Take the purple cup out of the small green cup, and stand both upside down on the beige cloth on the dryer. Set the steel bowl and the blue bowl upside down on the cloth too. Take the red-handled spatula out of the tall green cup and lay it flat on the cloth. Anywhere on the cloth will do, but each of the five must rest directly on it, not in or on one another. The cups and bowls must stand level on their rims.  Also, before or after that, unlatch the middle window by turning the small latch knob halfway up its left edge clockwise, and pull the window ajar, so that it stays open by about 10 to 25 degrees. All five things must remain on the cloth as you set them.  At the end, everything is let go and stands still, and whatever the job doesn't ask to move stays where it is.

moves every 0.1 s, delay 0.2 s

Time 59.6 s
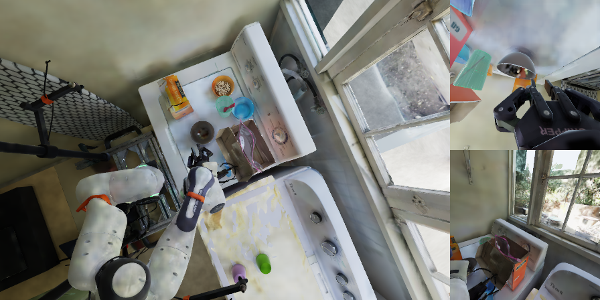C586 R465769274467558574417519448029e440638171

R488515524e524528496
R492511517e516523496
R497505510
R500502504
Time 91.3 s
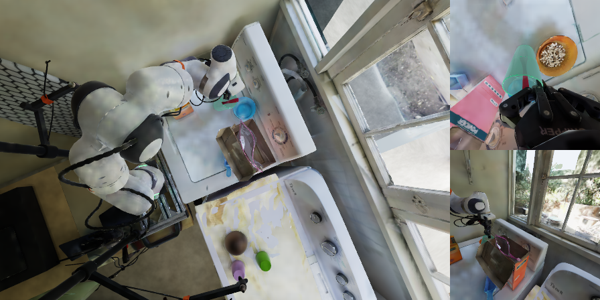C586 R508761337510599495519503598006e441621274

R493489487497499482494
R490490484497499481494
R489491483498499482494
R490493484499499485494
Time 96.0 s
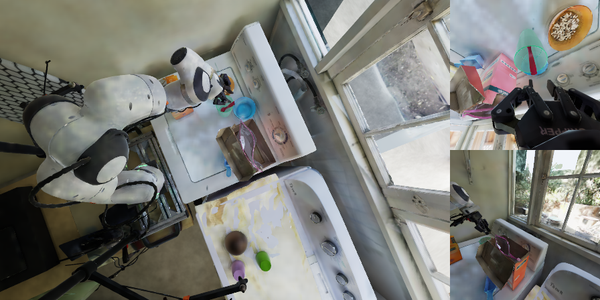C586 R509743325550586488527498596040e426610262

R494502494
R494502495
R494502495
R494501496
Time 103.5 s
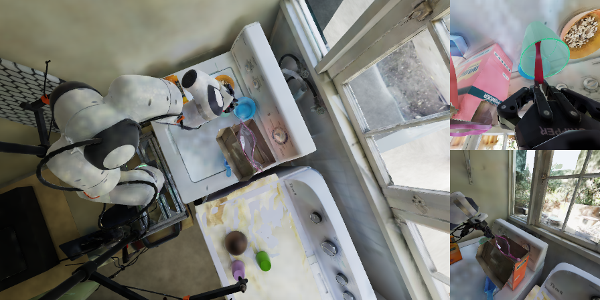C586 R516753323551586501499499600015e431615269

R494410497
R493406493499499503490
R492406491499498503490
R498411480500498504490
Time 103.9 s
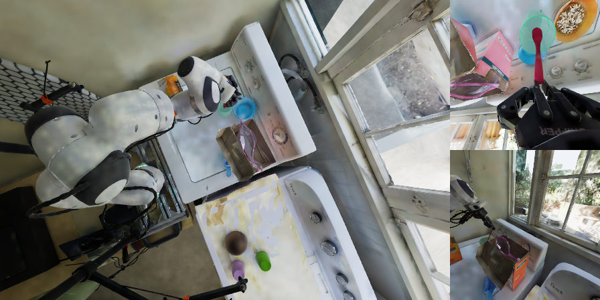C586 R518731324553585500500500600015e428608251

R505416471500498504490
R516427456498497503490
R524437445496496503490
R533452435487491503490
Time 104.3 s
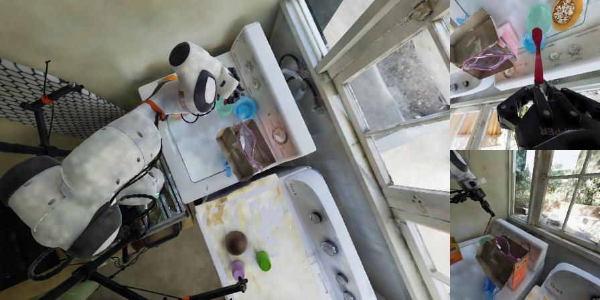C586 R520704318552585500501499600015e425604227

R539464430479487503490e491503479
R545482429472484505490e497499502
R549496429467482507490
R550513431465481510490
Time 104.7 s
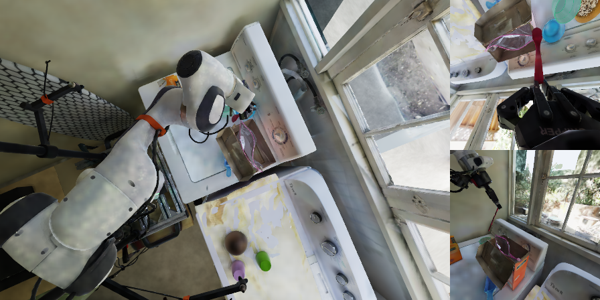C586 R529688297551586494494511599015e423606212

R552523432464480512490
R552532433465480514490
R552537432466480515490
R549540432468480516490
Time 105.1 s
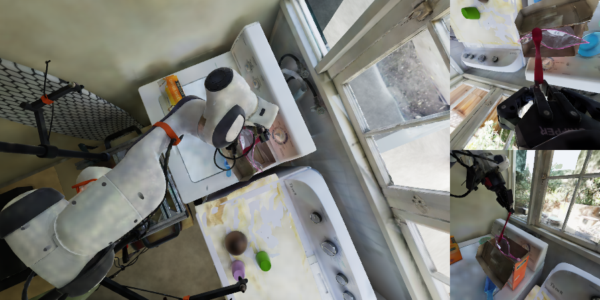C586 R541692275545586476474538589015e424606215

R547543434471479517490
R544545434474478517490
R542546433476477518490
R540546431478477518490
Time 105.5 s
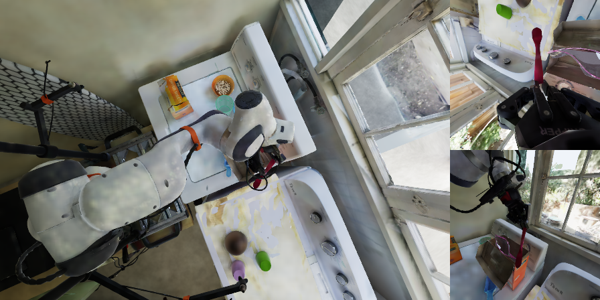C586 R551705252537584460450555567015e429605227

R538547429480476518490
R536548428482475518490e546526554
R534549427483475519490e552530543
R532551428485474519490
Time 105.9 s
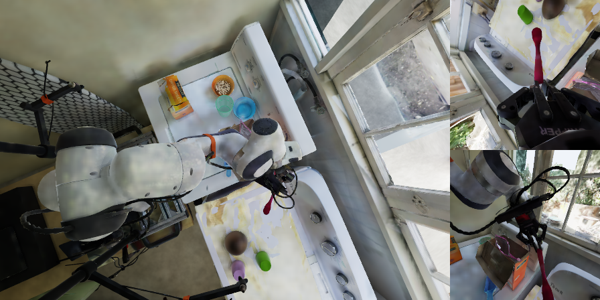C586 R558721228531582451424552540015e439609243

R530553429488473520490
R529556430490472520490
R528558430491472519490
R526560430492471519490
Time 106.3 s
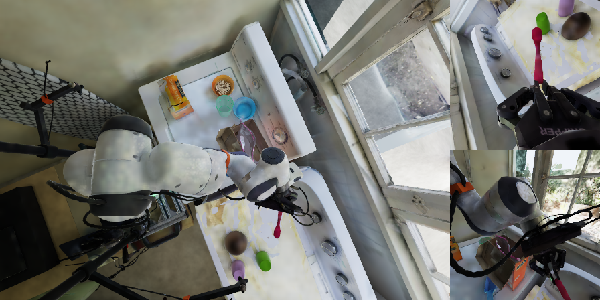C586 R562734208527581449410540516015e450615248

R525562431493470519490
R524566434494469518490
R523568436496468517490
R522567445497470515490
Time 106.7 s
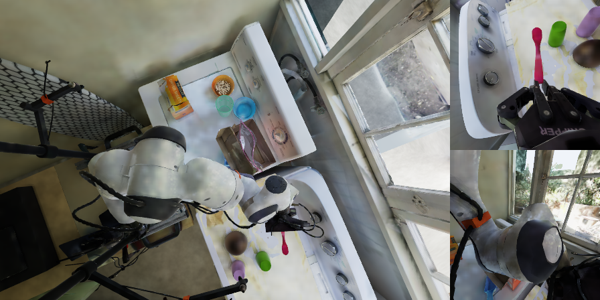C586 R565753184524583450403518484015e466626242

R521565452497472513490
R520559466497477509490
R519554478498482507490
R518548490499488504490
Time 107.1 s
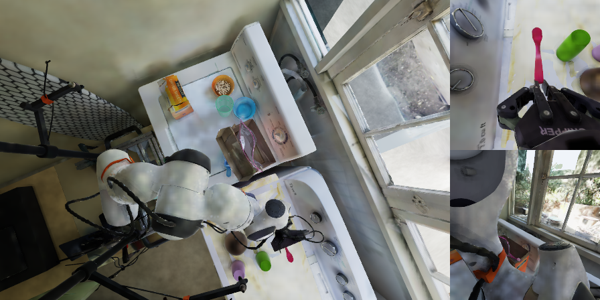C586 R566768169523586454408504461015e477636232

R517542497499492501490
R516536499499494500490
R514532498499495499490
R512527498500497499490
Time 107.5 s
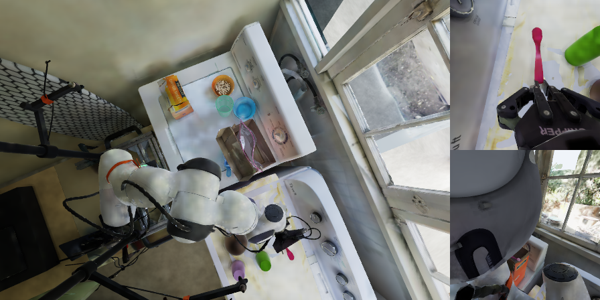C586 R567780166523587456412499453015e483645228

R511523497500497498490
R511517497
R510513496
R510510496
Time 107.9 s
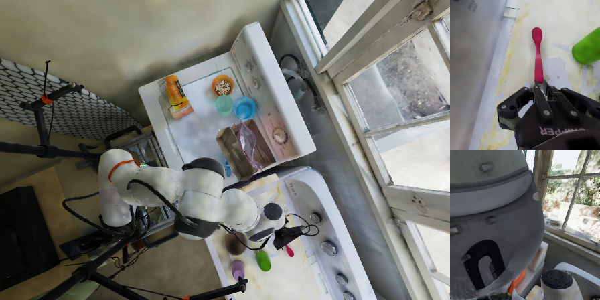C586 R568786166523587456413498450015e485650228

R509508495
R509508495
R508508495
R507508495
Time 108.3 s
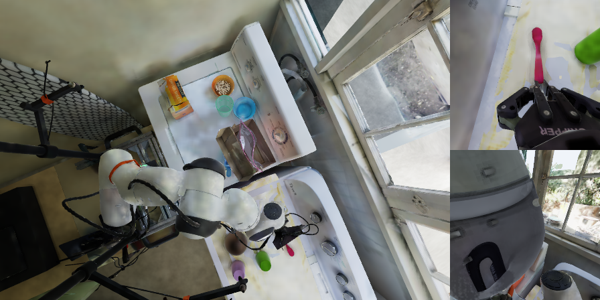C586 R568787166524587456414498450015e486651228

R505506497
R503504498
hold
hold
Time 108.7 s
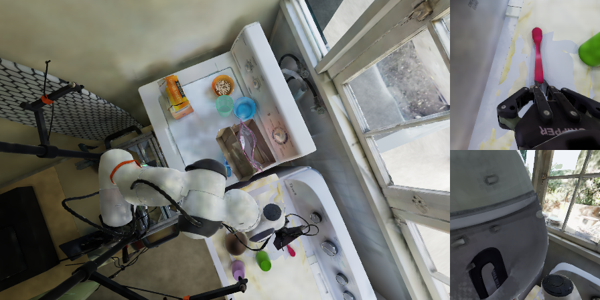C586 R570789165526586456414500449015e487653227

hold
hold
hold
hold
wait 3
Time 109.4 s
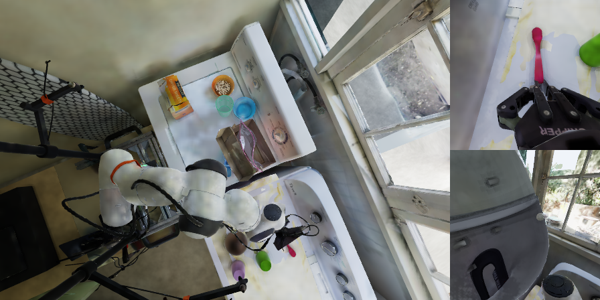C586 R570789165526586456414500449015e487654227

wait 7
R499500501500500501518
R499500501500500501518
R499500501500500501518
R497501501500500501511
R497500499
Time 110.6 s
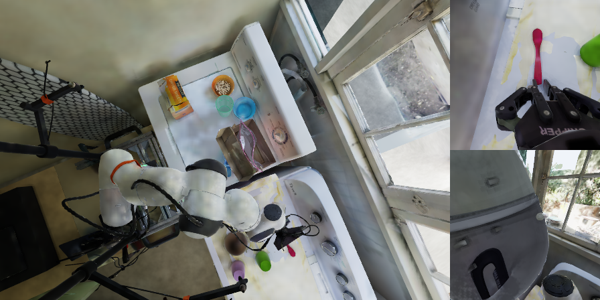C586 R571789165526586456414501449027e487654227

R497500499
R497500499
R497500499
R497500499
R497500499
R497500499
R498500499
R498500499
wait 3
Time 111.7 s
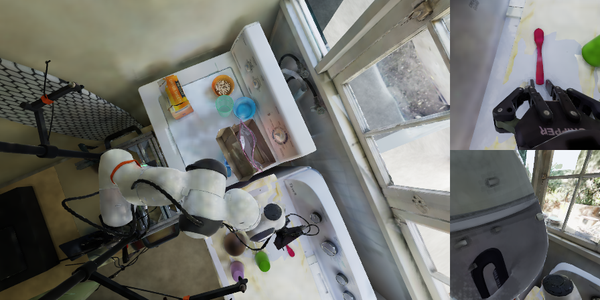C586 R571789165526586456414500449034e487653227

R499488500
R499476500
R501456505501502499500
R506436511501504497500
R513423530502510493500
R516418548504516489500
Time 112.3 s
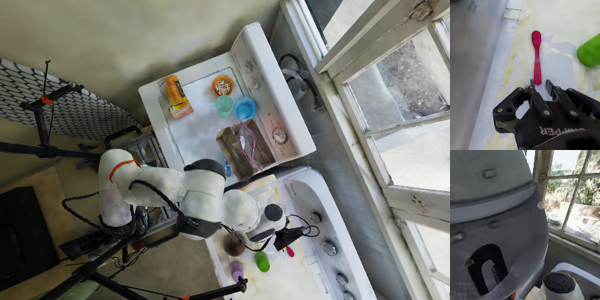C586 R570783165524586455413499451034e484648228

R516421566505520487500
R514426575505522486500
R510431577505523486500
R508434574505523485500
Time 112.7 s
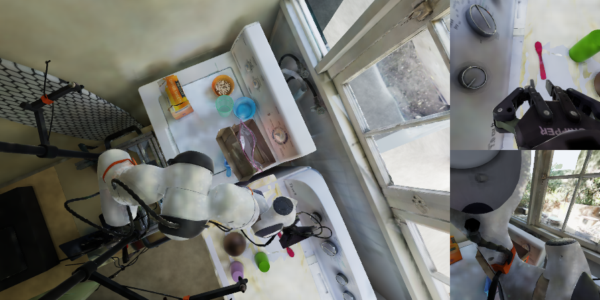C586 R574764177525586455407507463034e477636233

R505436572506523485500
R504437571507523485500
R501438572507523484500
R499439573508522484500
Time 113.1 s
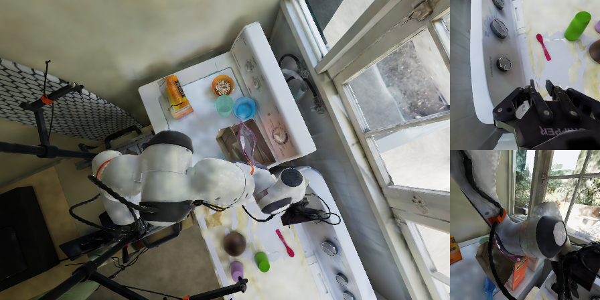C586 R577747201524585454403518483034e467626243

R495443574508522484500
R492445575509521484500
R489449576510521484500
R486452578510521485500
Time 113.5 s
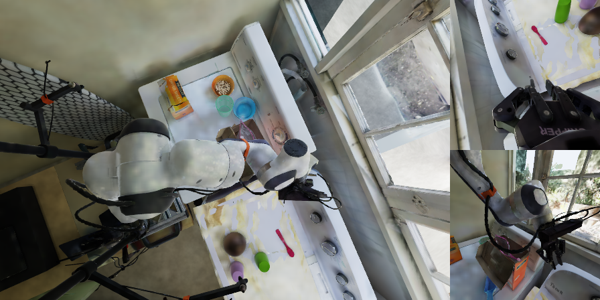C586 R575733225525586455405530504034e457619249

R482459579511522485500
R479465580511522485500
R477473581511522486500
R474479582511522486500
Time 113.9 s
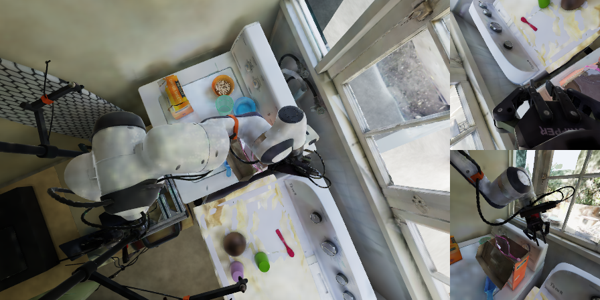C586 R569722249526587458411539525034e448614251

R472486582512522487500e485495506
R470490582512522487500e488497508
R469495580512522487500
R469499579512522487500
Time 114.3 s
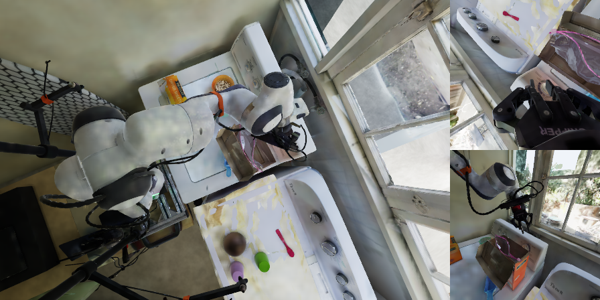C586 R559718275527588462422543545034e442612254

R467505578512522487500
R466511577511523488500
R466521574511523488500
R468528572511524488500
